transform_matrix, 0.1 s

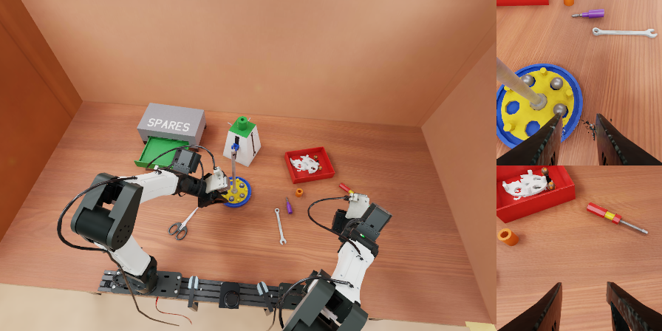R 247 -348 109, 71 -6 -70, -12 -99 -3, 39. L 287 50 82, 13 -73 -67, -98 -19 1, 28. Camera -132 -47 920, 55 3 -83, 9 -100 2
right matrix: 0.697 -0.118 0.707 0.247 -0.103 -0.993 -0.063 -0.348 0.709 -0.029 -0.704 0.109; gripper: 0.039
left matrix: 0.135 -0.982 0.129 0.287 -0.656 -0.186 -0.731 0.050 0.742 0.015 -0.670 0.082; gripper: 0.028

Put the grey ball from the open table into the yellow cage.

right matrix: 0.706 -0.399 0.585 0.207 -0.309 -0.917 -0.252 -0.418 0.637 -0.003 -0.771 0.101; gripper: 0.040
left matrix: 0.286 -0.926 0.247 0.290 -0.681 -0.378 -0.627 0.059 0.674 0.012 -0.739 0.084; gripper: 0.027
